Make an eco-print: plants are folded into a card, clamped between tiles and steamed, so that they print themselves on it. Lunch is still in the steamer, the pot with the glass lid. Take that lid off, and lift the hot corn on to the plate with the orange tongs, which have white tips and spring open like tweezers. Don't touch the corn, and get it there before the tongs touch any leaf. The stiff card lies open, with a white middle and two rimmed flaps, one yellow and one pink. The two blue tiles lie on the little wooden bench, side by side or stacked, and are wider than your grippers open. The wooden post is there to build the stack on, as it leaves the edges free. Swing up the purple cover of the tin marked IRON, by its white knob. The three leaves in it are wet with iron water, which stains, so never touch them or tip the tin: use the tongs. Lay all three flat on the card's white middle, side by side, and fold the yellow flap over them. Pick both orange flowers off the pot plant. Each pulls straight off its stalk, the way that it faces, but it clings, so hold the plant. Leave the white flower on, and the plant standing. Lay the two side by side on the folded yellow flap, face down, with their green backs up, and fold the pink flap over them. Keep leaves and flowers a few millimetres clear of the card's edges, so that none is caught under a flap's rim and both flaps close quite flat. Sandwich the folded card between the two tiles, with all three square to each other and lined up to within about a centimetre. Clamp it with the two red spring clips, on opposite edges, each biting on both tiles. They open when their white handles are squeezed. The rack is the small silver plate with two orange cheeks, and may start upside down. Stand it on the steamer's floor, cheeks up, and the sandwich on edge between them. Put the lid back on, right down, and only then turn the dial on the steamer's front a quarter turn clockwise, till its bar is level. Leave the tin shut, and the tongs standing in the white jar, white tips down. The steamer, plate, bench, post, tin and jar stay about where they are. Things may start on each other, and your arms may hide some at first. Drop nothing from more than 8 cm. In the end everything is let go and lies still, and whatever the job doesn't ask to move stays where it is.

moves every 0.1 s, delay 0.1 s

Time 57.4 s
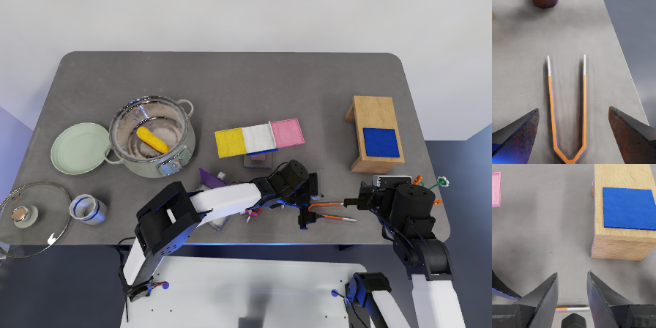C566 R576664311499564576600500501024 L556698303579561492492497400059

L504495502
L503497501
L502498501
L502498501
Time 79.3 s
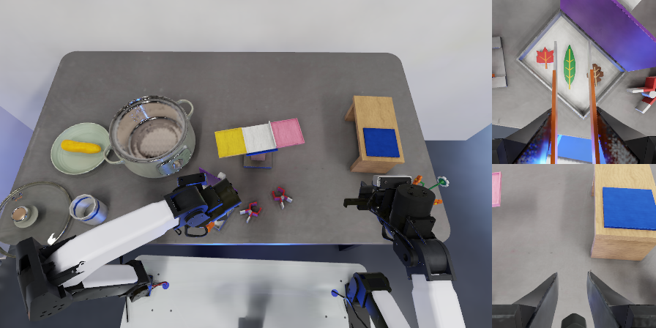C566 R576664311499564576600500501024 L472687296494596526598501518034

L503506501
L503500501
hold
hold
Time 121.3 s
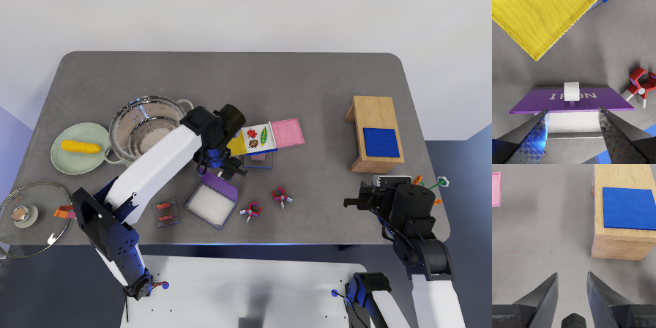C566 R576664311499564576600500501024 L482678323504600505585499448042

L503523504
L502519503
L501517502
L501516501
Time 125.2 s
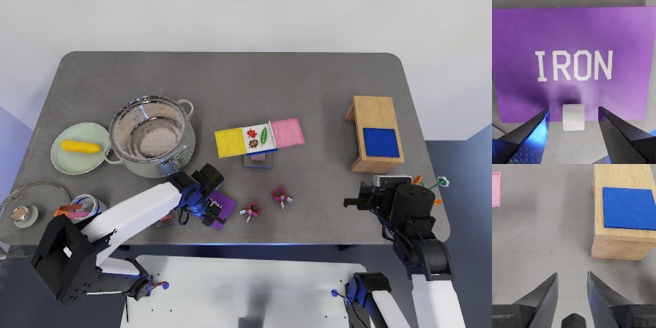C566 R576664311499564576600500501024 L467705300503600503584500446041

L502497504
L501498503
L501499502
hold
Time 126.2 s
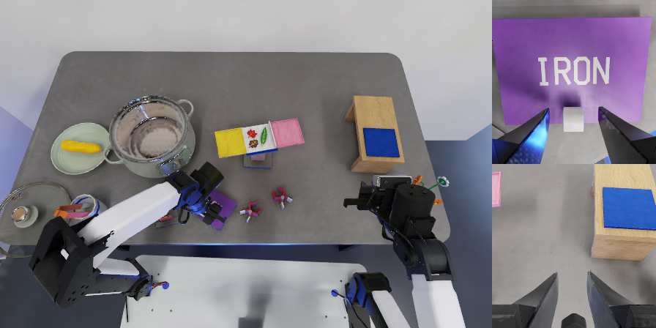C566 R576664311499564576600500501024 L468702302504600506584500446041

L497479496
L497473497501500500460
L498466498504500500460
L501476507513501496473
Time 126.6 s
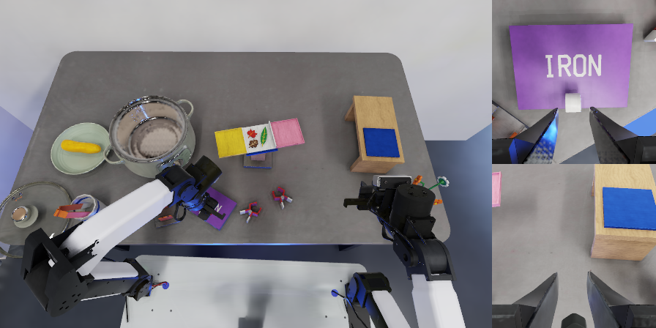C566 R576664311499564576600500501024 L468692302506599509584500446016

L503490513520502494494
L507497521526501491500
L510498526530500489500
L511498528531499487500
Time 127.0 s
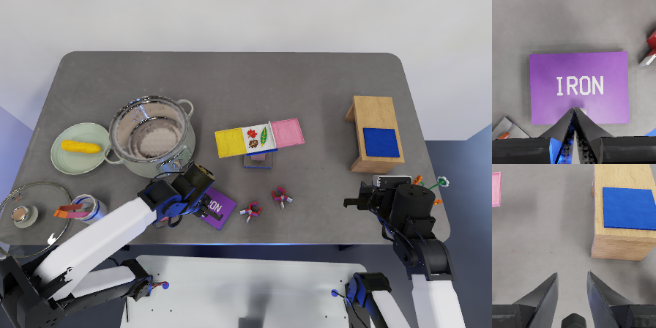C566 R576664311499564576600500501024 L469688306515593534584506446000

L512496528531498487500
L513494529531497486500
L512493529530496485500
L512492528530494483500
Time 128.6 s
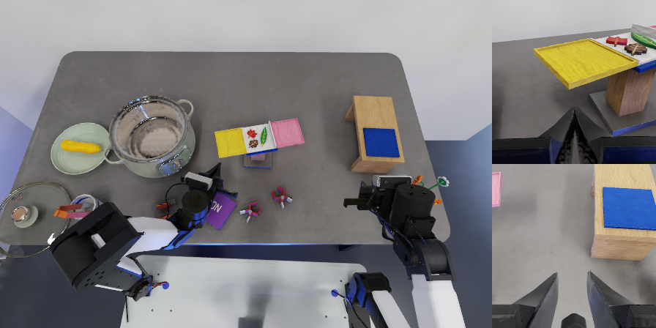C566 R576664311499564576600500501024 L480688335531523592595499468000

L509500517
L509496518
L507494514500500501500
L504489507
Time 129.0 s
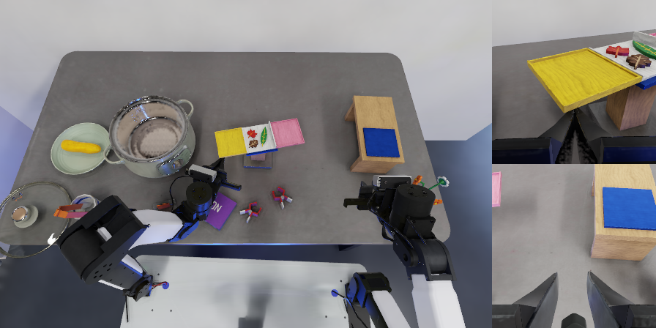C566 R576664311499564576600500501024 L483686340531522592595499468000

L501484502
L502477500
L505474500
L510474502
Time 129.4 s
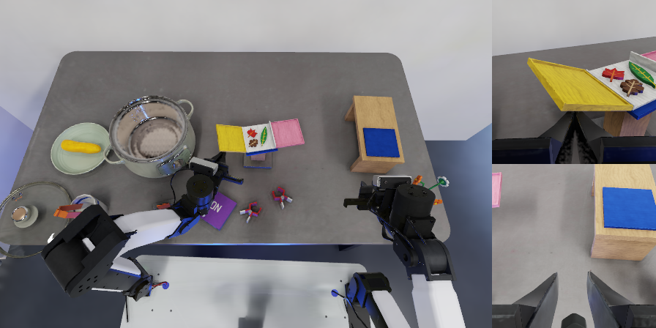C566 R576664311499564576600500501024 L485678342531521593595499468000

L514477503
L519480504
L522483504
L525488505
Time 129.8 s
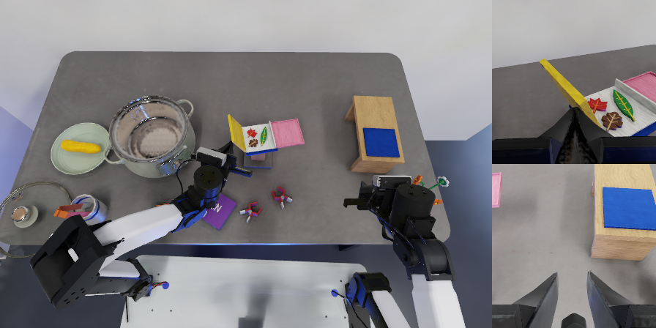C566 R576664311499564576600500501024 L491667343532521592595500468000

L527493506
L529499507
L530502508
L529504506
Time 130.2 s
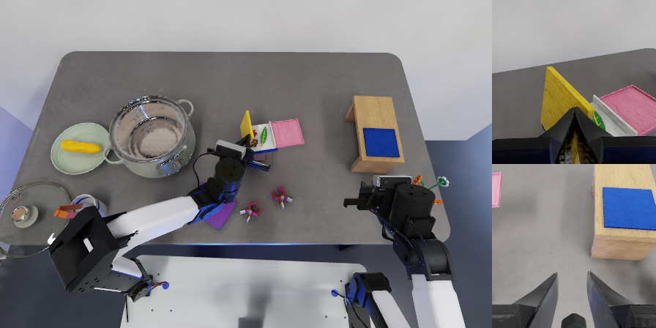C566 R576664311499564576600500501024 L504664346531522592595501468000

L527504503
L514491496
L501477490
L496480493
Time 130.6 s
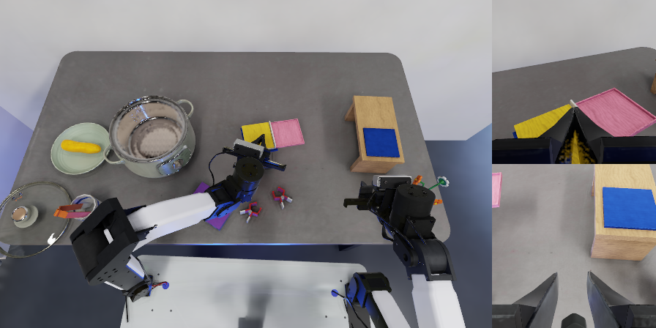C566 R576664311499564576600500501024 L511661344532523592595501467000

L498493497
L500505499
L500504500
L500503500
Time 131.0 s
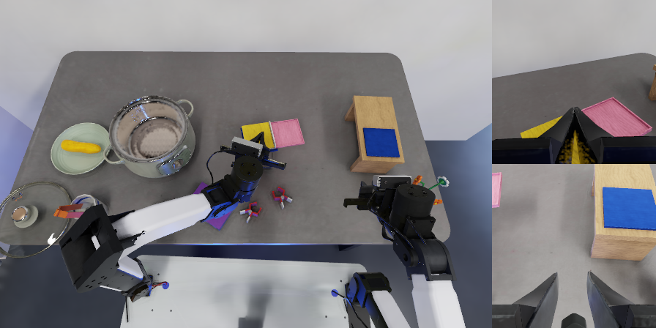C566 R576664311499564576600500501024 L510658344531522592595501468000

L500503500
L500502500
hold
hold
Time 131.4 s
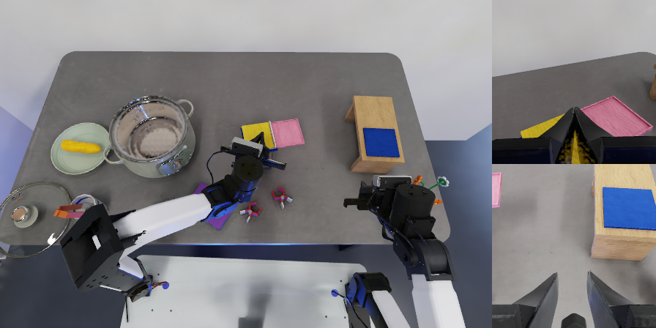C566 R576664311499564576600500501024 L510659344531523592595501468000

hold
hold
R512508490494496497540 L497493491
R524517480488491495540 L494486481
R535526471489490498540 L483479471
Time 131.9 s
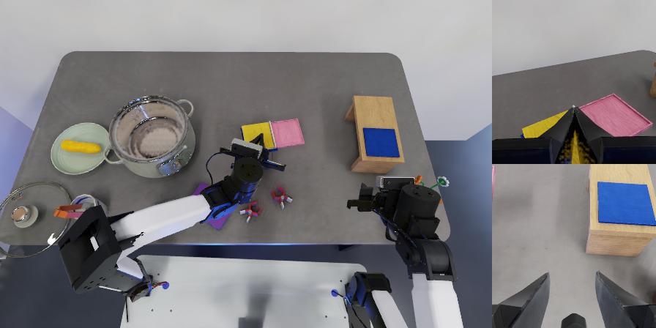C566 R580666309500568573600498501048 L510658341531523592595501468000

R540531467493491502531 L474479466500501500500
R544533470505495504518 L454491472499502500500
R545531476516498505506 L440504479498504500500
R546531485527498502500 L433511483497503501500
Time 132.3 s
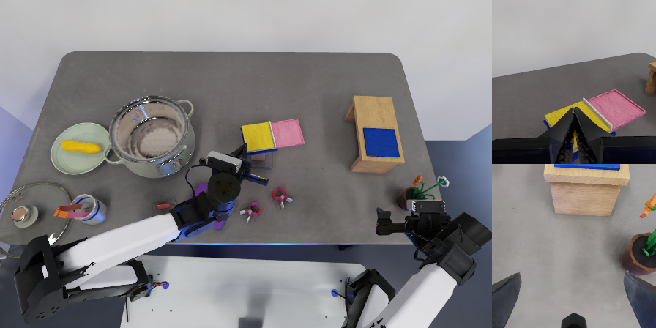C566 R599678296498571570600503500087 L496652330533523592594500467000

R548531491533497499500 L436511483498503501500
R545531497535497496500 L436511483498500501500
R542531500534497494500 L436512483498497501500
R533526507527498493500 L436512483499493501500
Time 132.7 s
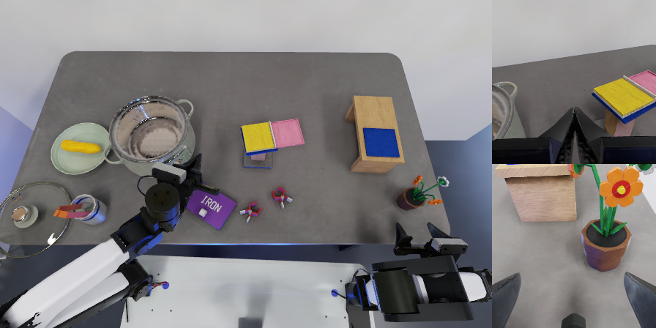C566 R617693291496541591600508501088 L468656325531525592595498469000

R526521513520500493500 L436514482499491502500
R515510521513500495500 L436512483499487501500
R505503526508501499500 L437512483499485501500
R502496517505501501500 L449511485499486501500
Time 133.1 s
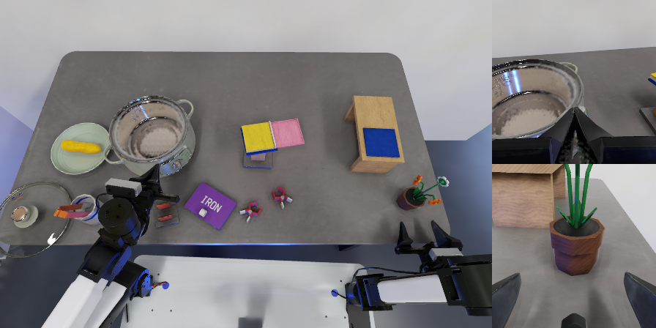C566 R625703296498521598600500503088 L440660320513525596599498487000

R503494506503501501500 L461508488500488501500
R500499501501501503500 L481503494500494501500
R497502500500500504500 L495499497
R497501500 L502497499
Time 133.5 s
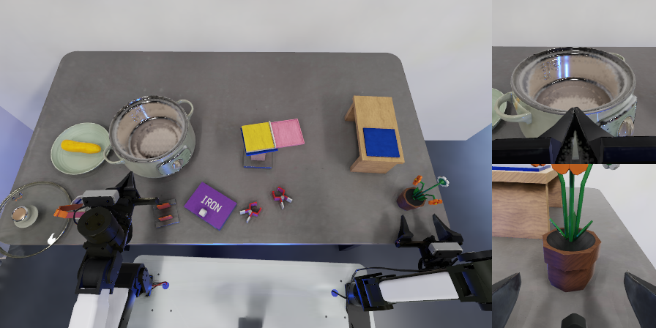C566 R626701299499517598600498501088 L426664317498527596600499502000

R497502500 L502496499
R498501500 L502495500
R498501500 L502495500
L501497500
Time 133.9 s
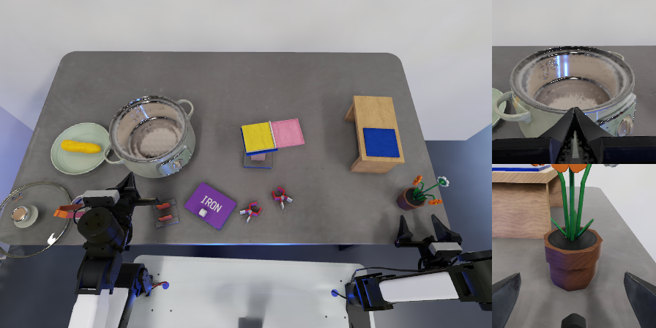C566 R626701299499518598600501501088 L427663317499527596600499501000

L501498500
hold
hold
R499502510
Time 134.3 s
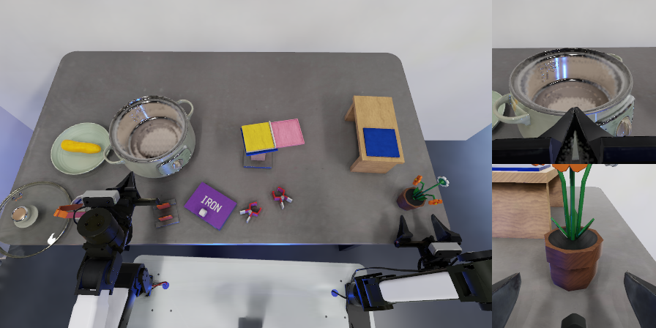C566 R626702299499518598600501501088 L427663317499526596600500501000

R498504521
R502502526
R505501525500502498500
R505501520
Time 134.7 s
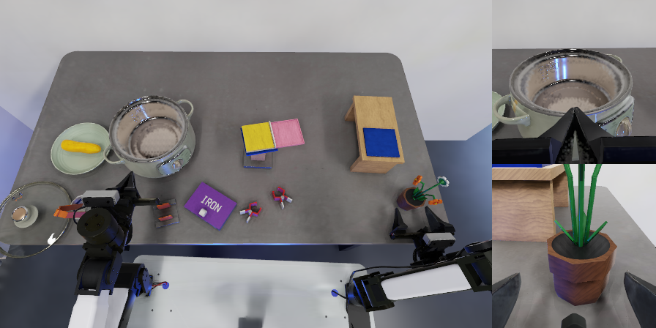C566 R624703307496518598600502504088 L427663317499526597600500501000

R505501516500503499500
R504501513
R504501512
R504500507500502499460
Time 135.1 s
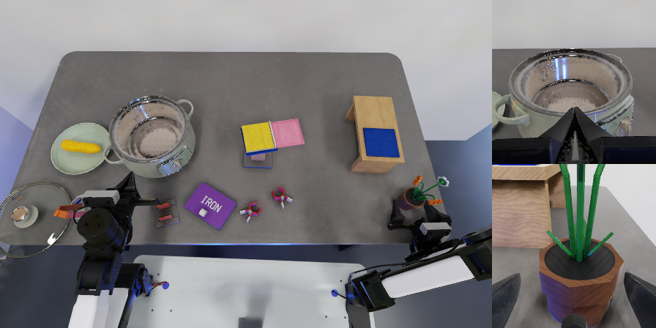C566 R625704313497518598600501503088 L427663317499526597600500501000

R504499502500502499460
R503499500500502499472
R502499500500501500482
R502499500500501499482
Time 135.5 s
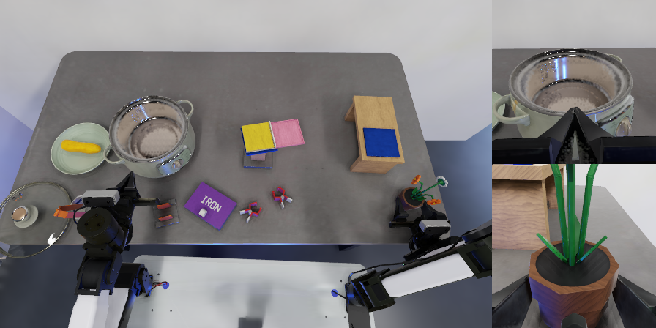C566 R625704314497518598600501502064 L427663317499526597600500501000

R502499500500501499482
R502499501
hold
hold
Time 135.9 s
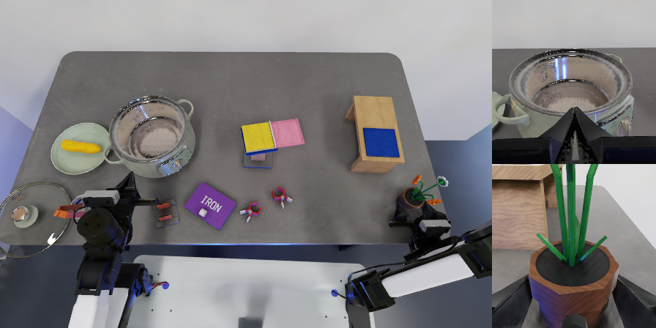C566 R625704314498518598600501502064 L427663317499526597600500501000

hold
R501494500 L514498499494507503540
R501487500 L528495498487513505540
R496478500 L539495496482518510532
R491472500499499503490 L542498495479520514512
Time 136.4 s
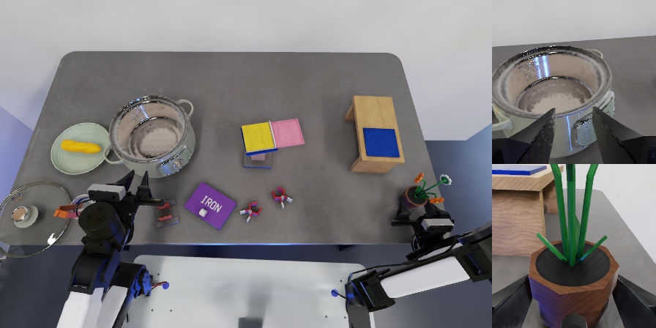C566 R625699314499518598600499501064 L437660316513538592599504484040

R466479502497496506490 L543498494479521518500
R444490503495494509490 L542498494481521520500
R432499503494490510490 L541498494483520523500
R435500503494489509490 L540497495485520524500
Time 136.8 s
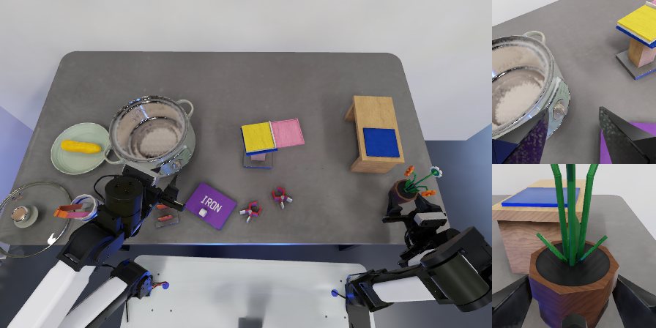C566 R607692316489521597599505510064 L456657314526562574586520453043

R435501504494486507490 L540496495487520526500
R434501505494484505490 L540496495489520527500
R434500505495482502490 L539496494491519529500
R435500505497480499490 L539495495493518530500
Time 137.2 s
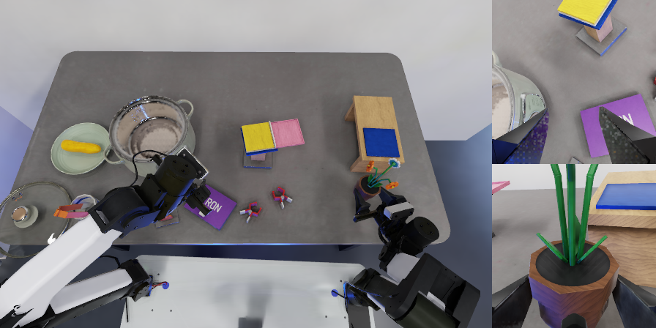C566 R583691318469525592595511529064 L472655313522577559564535431043

R435498507501479496490 L534496496495516528500
R436494510504479494490 L529498497496514526500
R437489513510481492490 L520502500497511521500
R437487514514482491490 L515507503498509517500
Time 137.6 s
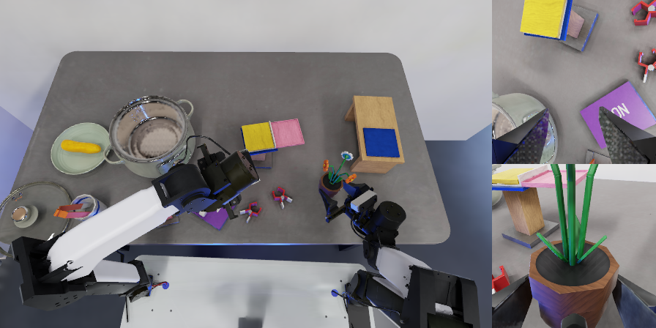C566 R554692321442527577581507559064 L489654311506585552531548418043

R436488513515485493490 L505515509499504511500
R436489513515487495490 L500523513500502506500
R436494509511491499490 L498516510
R436498507508493501490 L500506505
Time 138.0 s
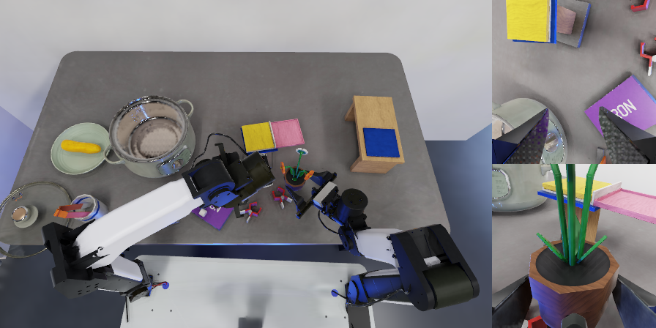C566 R531691325430524567568493573064 L490659314501586551523549416043

R439504502503497504490 L500501502
R443508499499499506490 L498501501
R456507499497501506490 L498501501
R466504500497502506490 L498501501
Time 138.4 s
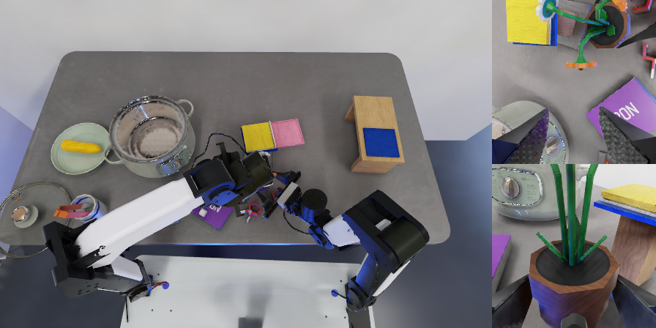C566 R505696324424521562562495578064 L491660314501586551522550416043

R477502501498503505490 L498501501
R482502501499502504490 L498501500
R490499502500501503490
R496496503
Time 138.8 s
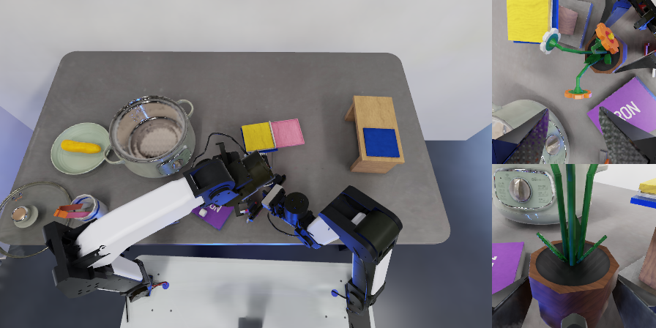C566 R498698324424521562563500577064 L490660314500586551522550416043

R499495503
R499496503
R499496503
R499496502
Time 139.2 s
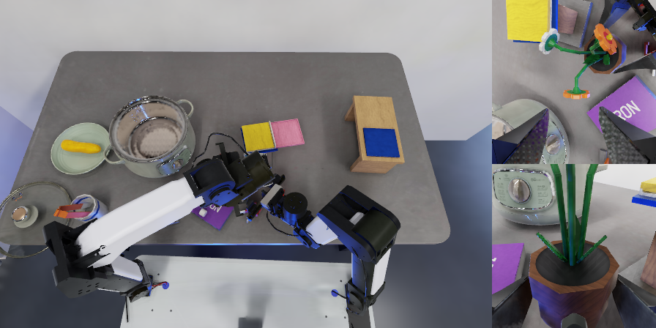C566 R498698324425520562564500577064 L490660314500586551522550416043

R500497502
hold
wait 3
L499512507
L498524513499501499500
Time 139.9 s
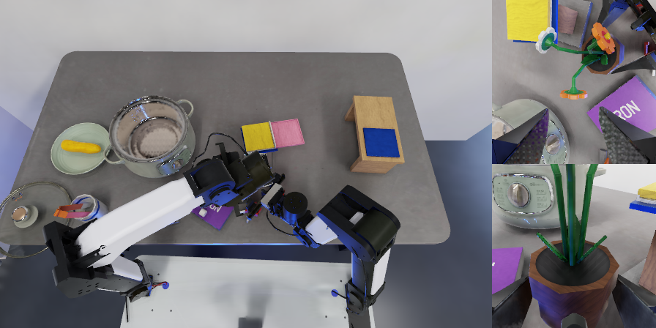C566 R498697325425519563564500577064 L490661315500586551522550416043

L500525515
L503519513500502497500
L505514511500502497500
L504512510
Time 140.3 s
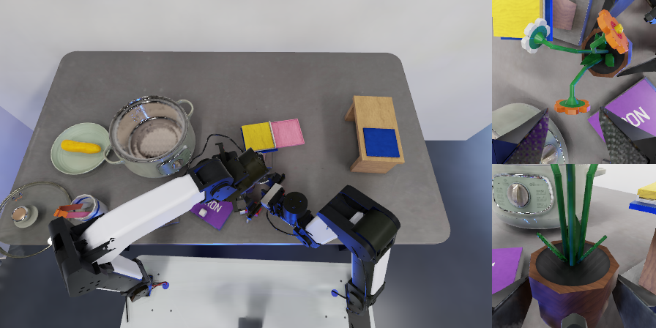C566 R498697325425519563564500577064 L489671320500586550522549416043

L504507506500501498477
L503503502500501499477
L503500500500501499487
L503500500500500499491
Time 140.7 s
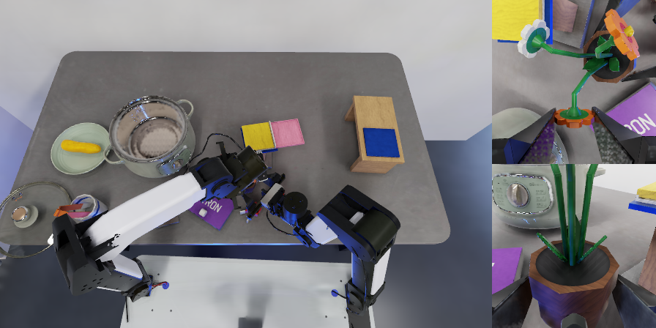C566 R498697325425519563564500577064 L489672322500586550522549416030

L503500500500500499491
L503499500500500498491
L503499500
L503500500
L502500500
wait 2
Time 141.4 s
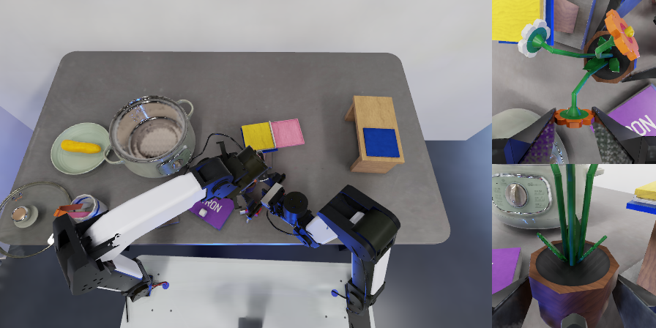C566 R498697325425519564565500576064 L489672322500586551522550416030

L497500498
L494500497
L490500496
L488500497
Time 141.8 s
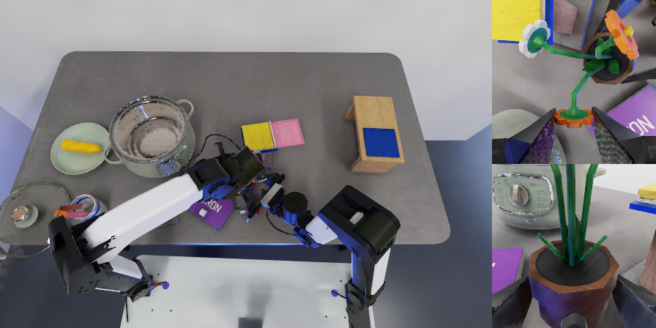C566 R498697324424519563564500577064 L489672321503586551523549416030

L486500497
R502501502 L484501497500500504490
R502501502 L487501498500500504490
L492501499500500504490
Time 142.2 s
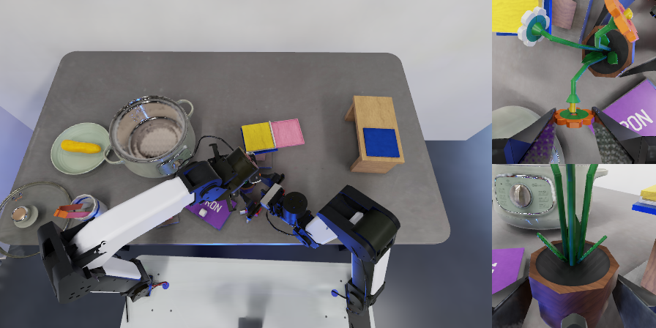C566 R498697325425519563564500577064 L486672320504586550524548416030

R499500498 L494500501501500503490
R499501498 L494500501
R499501498 L495500501
R499500498 L495499502
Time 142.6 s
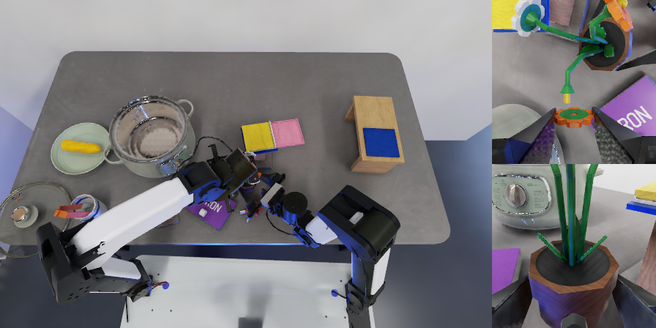C566 R498697325425519564565500576064 L485673320503587550523548415030

L496499501
L497500500
hold
hold
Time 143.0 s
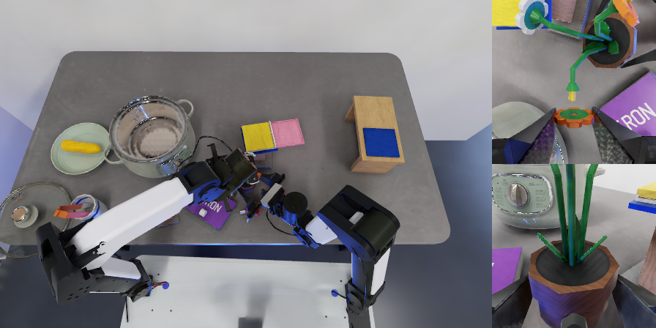C566 R498697325425519563564500577064 L484672320502586551522549416030

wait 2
R514489501495505503490 L497495496
R529478502490510506490 L494491493
R549478508497514502490 L493489491
R562488512506515496490 L493489491
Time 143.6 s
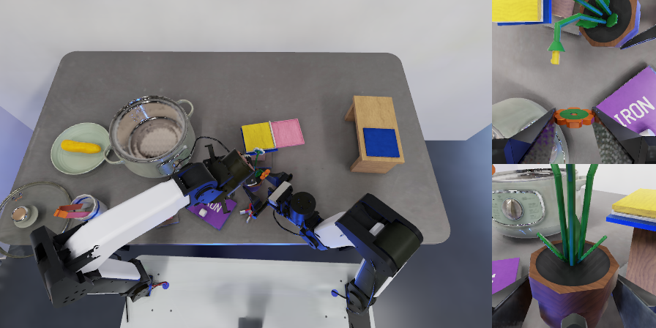C566 R508689325430518569571507570064 L482670318501586551521549416030

R568501518511519490490 L491483489500498498490
R567503522514522488490 L489477488501497495490
R560507527508527493490 L502483504503491486490
R554510530501531500490 L516493521505487478490
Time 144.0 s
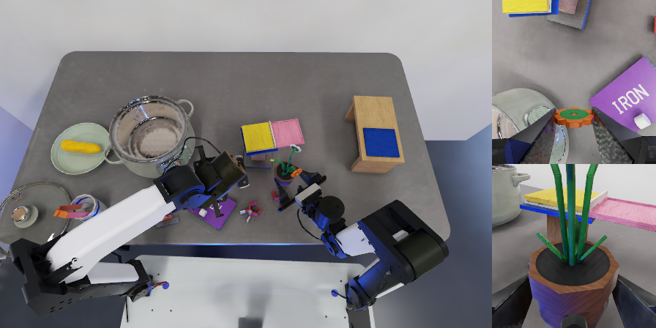C566 R533692331454517587587491548064 L479663316505585553528549418030

R543510526498529505490 L528500536507485471490
R537509523497526507490 L534500542508486467490
R527506517498520506490 L537499545509488465490
R522505514499516505490 L538498546510489465490
